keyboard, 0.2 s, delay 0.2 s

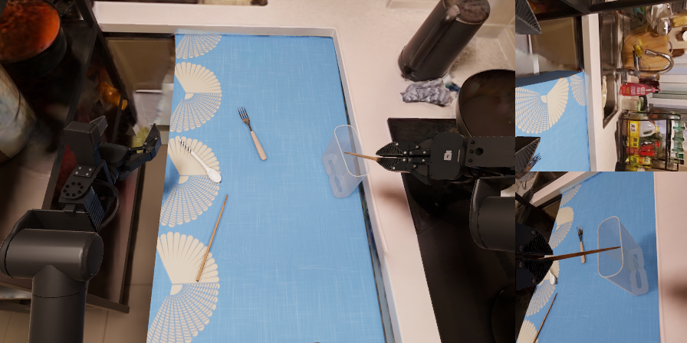R 286 558 310, -47 77 42, -11 42 -90, 6. L -228 639 437, 14 27 95, 99 -3 -14, 108. Camera 843, 7 89 44, 100 -7 0

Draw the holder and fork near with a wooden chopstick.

R> a6 r13 s17 i4 q2 l4 x6
